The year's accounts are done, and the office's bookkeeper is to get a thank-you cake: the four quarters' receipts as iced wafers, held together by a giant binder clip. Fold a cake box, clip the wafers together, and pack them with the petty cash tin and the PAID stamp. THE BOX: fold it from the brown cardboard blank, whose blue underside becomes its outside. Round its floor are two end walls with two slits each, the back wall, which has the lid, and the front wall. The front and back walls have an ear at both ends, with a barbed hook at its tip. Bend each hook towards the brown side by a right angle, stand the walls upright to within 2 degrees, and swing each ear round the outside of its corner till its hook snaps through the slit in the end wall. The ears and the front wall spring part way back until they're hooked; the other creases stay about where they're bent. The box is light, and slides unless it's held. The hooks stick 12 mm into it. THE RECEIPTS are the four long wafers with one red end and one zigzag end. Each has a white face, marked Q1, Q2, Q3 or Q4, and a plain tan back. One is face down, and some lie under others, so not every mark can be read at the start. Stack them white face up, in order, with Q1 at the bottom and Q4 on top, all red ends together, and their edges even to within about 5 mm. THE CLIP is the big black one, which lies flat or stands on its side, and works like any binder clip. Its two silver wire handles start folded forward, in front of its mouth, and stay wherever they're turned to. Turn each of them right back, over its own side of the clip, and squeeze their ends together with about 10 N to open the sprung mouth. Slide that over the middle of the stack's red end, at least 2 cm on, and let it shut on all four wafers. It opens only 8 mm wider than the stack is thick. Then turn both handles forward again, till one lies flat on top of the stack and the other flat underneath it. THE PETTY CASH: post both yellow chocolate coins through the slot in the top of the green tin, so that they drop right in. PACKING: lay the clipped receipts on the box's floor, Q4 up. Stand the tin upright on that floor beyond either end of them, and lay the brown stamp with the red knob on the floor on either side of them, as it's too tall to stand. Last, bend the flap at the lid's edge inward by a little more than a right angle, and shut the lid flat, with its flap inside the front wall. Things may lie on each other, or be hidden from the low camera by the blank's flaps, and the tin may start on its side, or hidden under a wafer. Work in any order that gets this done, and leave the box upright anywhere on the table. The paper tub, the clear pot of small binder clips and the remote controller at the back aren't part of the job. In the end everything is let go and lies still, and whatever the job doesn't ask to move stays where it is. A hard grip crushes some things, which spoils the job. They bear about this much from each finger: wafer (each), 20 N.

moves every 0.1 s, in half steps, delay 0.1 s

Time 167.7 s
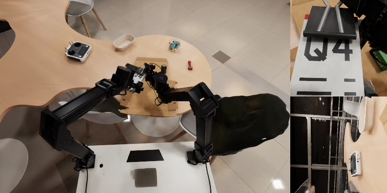C558 R499670413455501589499600498046 L486670382535568565588500453070

R500500500500500500494
R500502500498500500487
R498502500498500498492
R498502500498500498495
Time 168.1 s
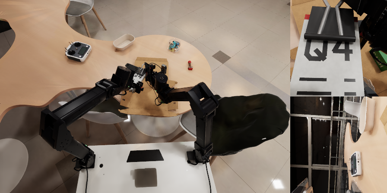C558 R500670413455502589500600498047 L486670382535567565588500453070

R498500500500500500495
R498500500500500500495
R498500500500500500515
R498500500500500500515
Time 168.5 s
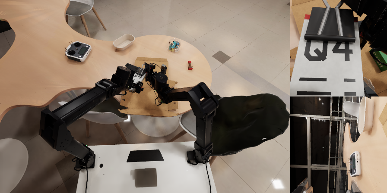C558 R499670413455502589499600498052 L486670382535568565588500453070

R500502500500500500509
hold
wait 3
R511500489500486500500
R518498479500474500500
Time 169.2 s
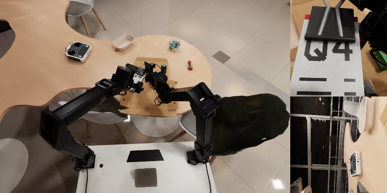C558 R500670412454502589500600498061 L486670382535568565588500453070

R518494477500470500500
R510492479502474502500
R504496478500476502500
R503496480500480502500
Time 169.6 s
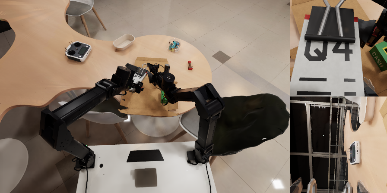C558 R503670409441502581500600497061 L486670382535568565588500453070

R505494482500482500500
R507496484500482500500
R505498486500484500500
R501502488500474500491
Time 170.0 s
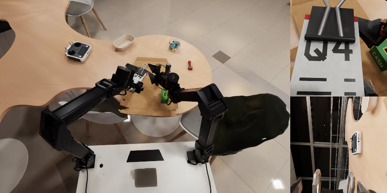C558 R505669407433502575500600498061 L486670382535568565588500453070

R499500492500462500491
R495500492500454500482
R495506492498454500482
R493510489496454500482
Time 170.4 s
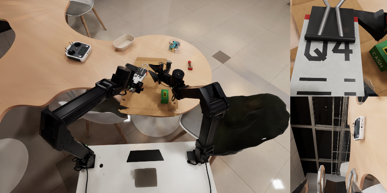C558 R506668407418500557499600499039 L486670382535567565588500453070

R493508487496452498482
R495506490496468498482
R497506492496484500483
R496506496498494500486
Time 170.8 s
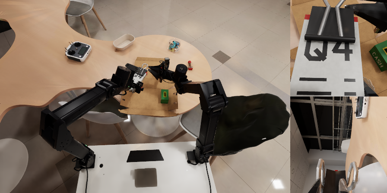C558 R505668406408500540500600498014 L486670382535567565588500453070

R496506496498498500489
R498504498498498500492
R498504498
hold
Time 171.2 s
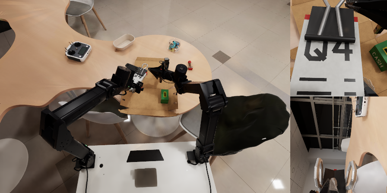C558 R505668405408501539500600498000 L486670382535567565588500453070

hold
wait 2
R492502501500494500504
R484502503500490500500
R470502506500490500500
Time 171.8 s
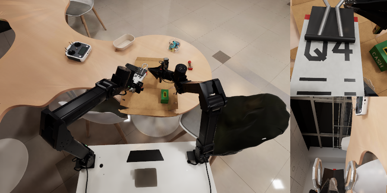C558 R504669406407500536500600498000 L486670382535567565588500453070

R457500507500492500500
R451498511500494500500
R451498513498496500500
R468500502498496500531
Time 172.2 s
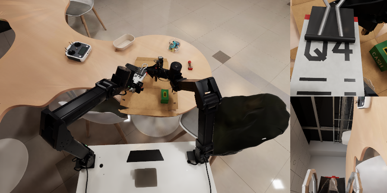C558 R495668407405500530499600498000 L486670382535568565588500453070

R481502489498498500531
R485500479500496500540
R484498473500494500536
R486490473504494500540
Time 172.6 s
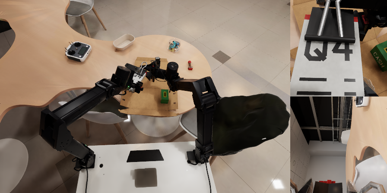C558 R492671405405502530500600495053 L486670383534567565588500453070

R488486475504494502534
R488488473504494502520
R488490473504494502507
R477488454504492500500
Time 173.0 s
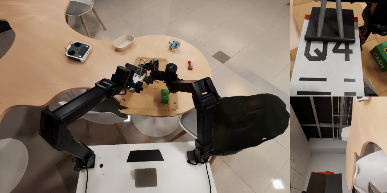C558 R490670402404501528500600496086 L486670383534567565588500453070

R467488433504488500500
R472488448504490502500
R485490461504486502500
R496490468504480502500
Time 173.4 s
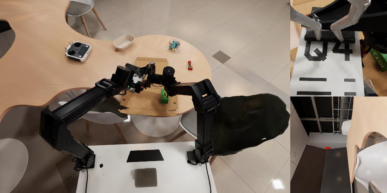C558 R486670394403501522500600496087 L486670383535567565588500453070

R495492458504472500500
R491492451504468500500
R493494463504476500500 L496500502
R496496478502486500500
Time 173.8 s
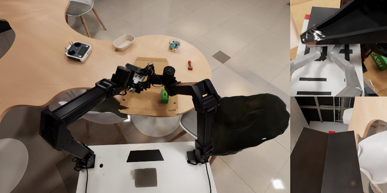C558 R485669388400500509500600497087 L487670382535568565588500452070

R497498488502492500494
R497498492500494500494
R497498492500496500488
R498500494500498500488
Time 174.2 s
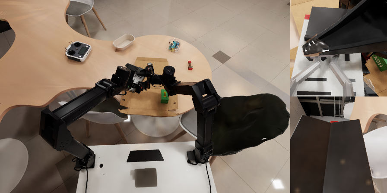C558 R485668387400500506500600497078 L487670382535567565588500453070

R500500496500498500488
R502500500500500500488
R502500500500500500488
R502500502500502500488
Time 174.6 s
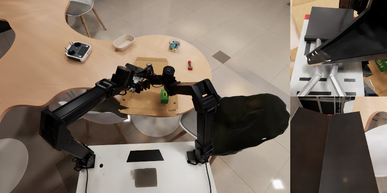C558 R485668386400500505500600497061 L486670383535567565588500453070

R500500502500502500488
R500498504502502500488
R502498504502502500488
R500498502502500500488
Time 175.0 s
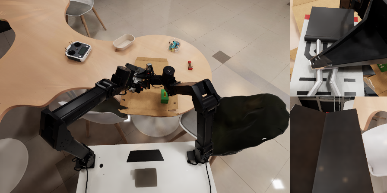C558 R485669386400500505500600497044 L486670383535567566588500453070

R500498500500500500488
R500498502500500500488
R500498502500500500491
R500498500500500500493
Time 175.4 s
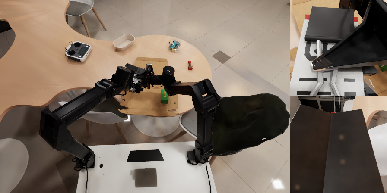C558 R485669386400500504500600497034 L486670382534568565588500453070

R500498500500500500494
R500498500500500500494
R500500500500500500522
R500500500500500500522
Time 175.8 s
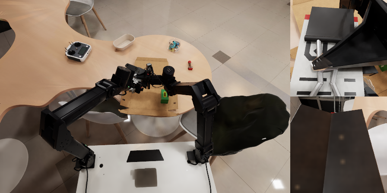C558 R485669386400500504500600497040 L486670382534568565588500453070

R500500500500500500514
hold
hold
hold
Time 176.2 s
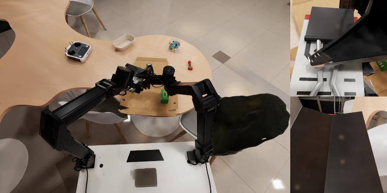C558 R485669386400500504500600497054 L486670382535568565588500453070

hold
R526500500
R546500497
R552502498
R530500494
R523500492
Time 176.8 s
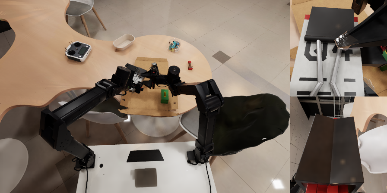C558 R493669387400500507500600497054 L486670382535568565588500453070

R523500492
R527502494
R523502494
R519502493
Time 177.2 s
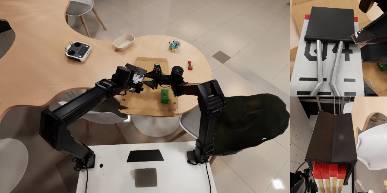C558 R497669387400500506500600497054 L486670382535568565588500453070

R515500493
R515500493
R516500495
R512502495
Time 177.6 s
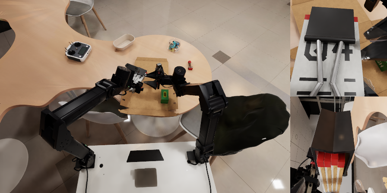C558 R500668386400500506500600497054 L486670382535568565588500453070

R506502494
R502502494
R500500494
R500500496
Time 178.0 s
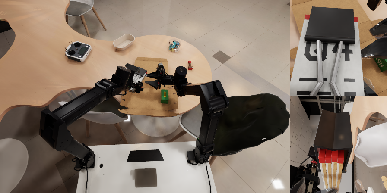C558 R501669386400500506500600497054 L486670382535568565588500453070

hold
hold
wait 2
R522502496
R545502491
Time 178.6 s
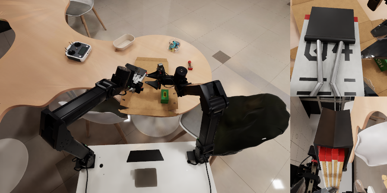C558 R501669385400500505500600497054 L486670382535568565588500453070

R561500490
R561500490
R555510512505504486500
R554520536508508474500
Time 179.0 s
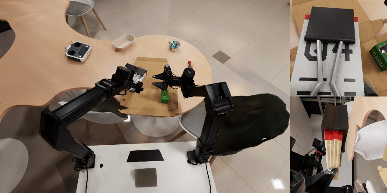C558 R513669385400502506502600498054 L486670382535568565588500453070

R538524535506508474500
R540536535506508472500 L502486502500504500490
R545536541508510469500 L504472502502508500490
R541532537508508472500 L506474502500508500490
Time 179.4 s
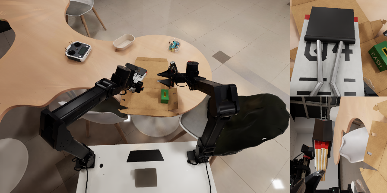C558 R521671393402518512518598504054 L487667383537567565587499451070

R544540535504510472494 L506510502500520502490
R545540539506510468494 L510542505498530502490
R540530535506508472500 L510546505498528502490
R543532537506508472500 L516544503500532500490
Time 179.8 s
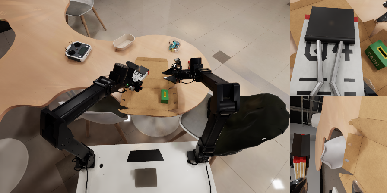C558 R530676400408534520536593507049 L488671384544568559581499441070

R547536541506508470500 L516542507502534500490
R540532535504508474500 L514540505502530500490
R546532535504508472495 L512544501500532500490
R549532542506510468495 L516546503500536498490
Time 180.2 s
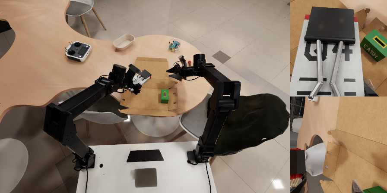C558 R537681408416547527551586509047 L490677385554567551569500427070

R542528535504508472500 L514540501500530498490
R545532537504508472500 L514542499500532500490
R549532542506508470500 L516542501502536498490
R542530535504508474500 L516538499500532498490
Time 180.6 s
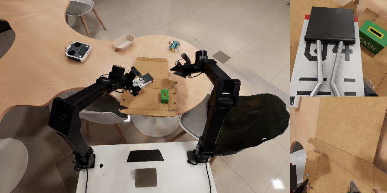C558 R546685416427560534566575510045 L491685387563567540554500416070

R546530535504510472494 L514536499500532498490
R551532542506510468494 L516538499500538496490
R544528535504508474500 L514538495498532498490
R546528535504508472500 L513542491496534498490
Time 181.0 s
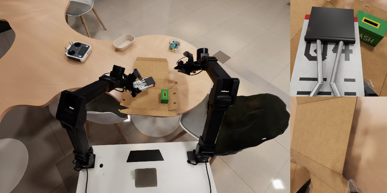C558 R554690423440569541578562509039 L493693389568567529539500408070

R551530542506510470500 L515540493498538496490
R544528535504508474500 L515536489496534496490
R547528537506510472500 L511540489496532498490
R553528544506510468500 L515540491496538496490
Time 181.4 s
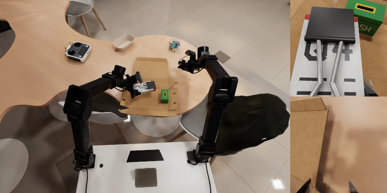C558 R562694430455576547587548507039 L494699390572567517521502402070

R545524539506508472500 L513536487494534496490
R547526539506508472500 L511540483492534495490
R553526546508510469500 L515540485494536494490
R547524539506510472500 L513534483492532493490
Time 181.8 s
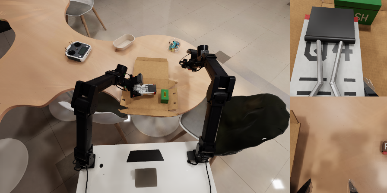C558 R571698438471580553595531504039 L496707392574567503502503400070

R547524537506510472500 L508518478490520493490
R547522537508510472500 L506500478492510493490
R545522537508508474500 L505494480493506491490
R530514524503506482500 L505496480490504493490
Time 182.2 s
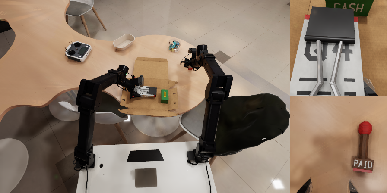C558 R579702445487581558599516500039 L496710392573568498495503400070

R527510520503504486500 L505496480490504493490
R525510520503504486500 L505496480490504493490
R525514520503506486500 L505498484494502494490
R523514516501506486500 L503500490
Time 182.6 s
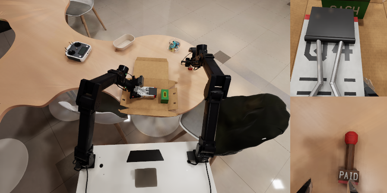C558 R582703449494580560600509498039 L497709390575566495494500400070

R519510513501504488500 L500498496
R517508511501502490500 L502494500
R515508511501502492500 L502496500
R515508511503504492500
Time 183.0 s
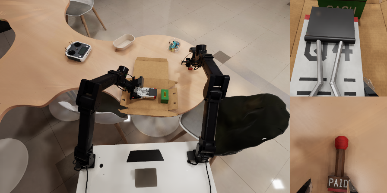C558 R585704451499579561600504497039 L497710389575566495493499400070

R515508511503504492500
R512508507500502494500
R508508503
R506504500
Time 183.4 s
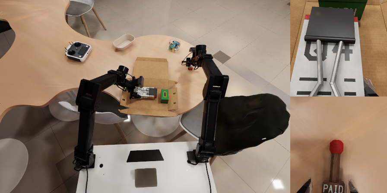C558 R586705452502579562600501496039 L497709389576565495493500400070

R506504498
R506506498
R504506498
R504506498
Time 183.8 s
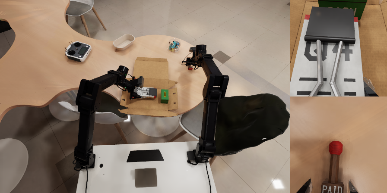C558 R587705453502579562600501496039 L497709389576565495493500400070

R502504498
hold
hold
R501512510 L504508500
R502524522 L510514501
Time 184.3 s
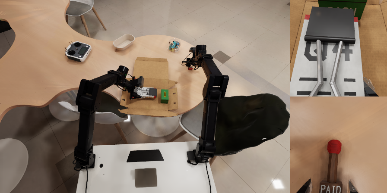C558 R587706453503579562600500496039 L497709389576565495493500400070

R502536524498502500500 L510524503
R503538520 L506532502
R503536514 L502528498
R501536508 L502516498
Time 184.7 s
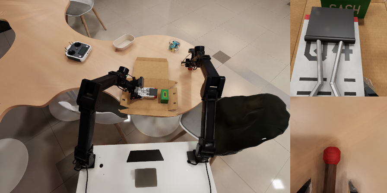C558 R587713457503580560600500495039 L498712390576565496494501400070

R500520506 L502508500
R500506504 L500508500
L500508498498500504519
L500510498498500504519
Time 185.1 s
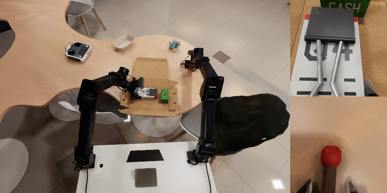C558 R587716457503580560600500495039 L498712390576565496494501400074

R500496502 L500510500498500504513
L496514498
L494510500
L494508500
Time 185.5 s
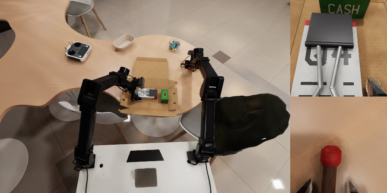C558 R587717457503580560600500495039 L499712390576564495493500400087

L496506502
R500496502502500500494 L488476501
R500498502502500500494 L480446501
R500496500502500500488 L476422500
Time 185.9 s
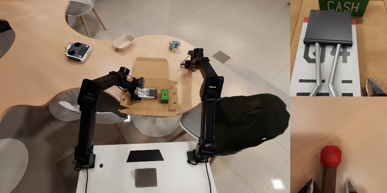C558 R587717457503579561600500495034 L498710389575566494494498400087

R500496500500500500488 L484442503
R500496502500500500488 L466460496500500498493
R500498502500500500488 L444468492498502498493
R500504498500500500494 L456468493500502496486
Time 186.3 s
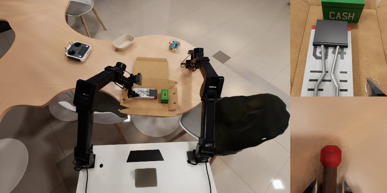C558 R587716458503579562600500495028 L491702389574566494494498400081

R500506498498500500494 L450478494502502496486
R500502500500500500494 L443486490502502496486
R500498502500500500504 L445490486500504496486
R500472498 L442492492502502496486
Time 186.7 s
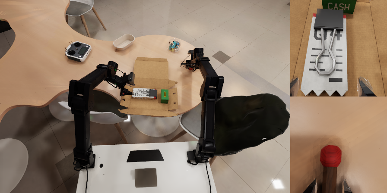C558 R587716458503579561600500495028 L480700389575566495495498400060

R498442498 L444492492502502496486
R498424496 L443492490500502494486
R500444496 L467492490500504494486
R495444492502492500500 L463500491502502496486
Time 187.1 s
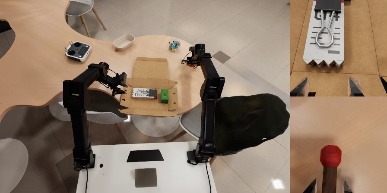C558 R588705458503579562600500495028 L469700388575566495495498400039

R489438487504482500500 L456510493502502496486
R487420487506474500500 L448518492500502496486
R470432472508470501500 L448532494500502496492
R453458455506470500500 L456544493
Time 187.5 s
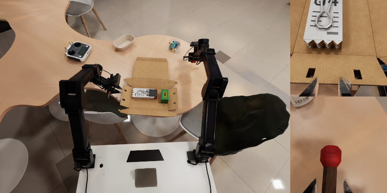C558 R586694455497577563600500506028 L460704388575566495494500400021

R445468452508470501500 L465546491
R437474455512470501500 L480528495
R437484453512470501500 L494508498
R439492452510470499500 L502498498
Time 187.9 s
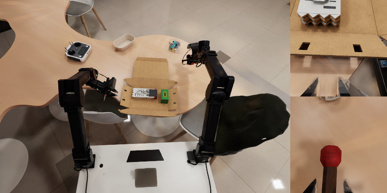C558 R577691444486575564598500522028 L455710387576565495494500400021

R458492471508478501500 L504496498
R458490471508478501500 L504496498
R449494458508476499500 L504496496
R442494446506472498500 L502496498
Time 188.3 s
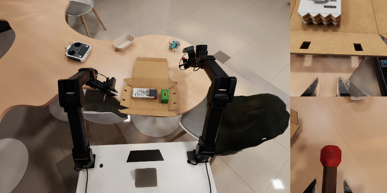C558 R569691436478574564594498534028 L455710387576565495493500400021

R452490469506478500500
R456492469506478500500
R453498457506476498500
R442498444506472498500
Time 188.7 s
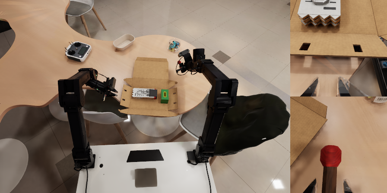C558 R561691429471573562589496546028 L455710387576564495493500400021

R452494467506478500500
R456494467504478500500
R453498455502476498500
R440498442502470498500
